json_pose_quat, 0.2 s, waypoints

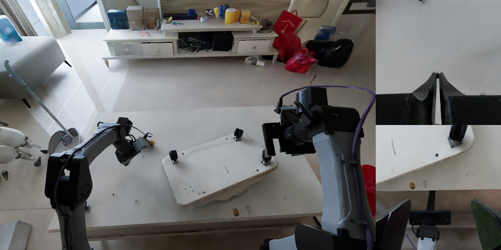R 273 -357 296, 44 -1 -90, -1 -100 1, 87. L 417 250 41, 8 -11 -99, -87 -50 -2, 5. Camera -47 -39 800, 68 -2 -73, -5 -100 -1
{"right": {"position": [0.273, -0.357, 0.296], "rotation": [0.005, 0.974, -0.002, 0.226], "gripper": 0.087}, "left": {"position": [0.417, 0.250, 0.041], "rotation": [0.026, 0.862, -0.502, 0.063], "gripper": 0.005}}

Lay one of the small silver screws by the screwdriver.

{"left": {"position": [0.481, 0.230, 0.044], "rotation": [0.010, 0.992, -0.098, 0.083], "gripper": 0.000}}
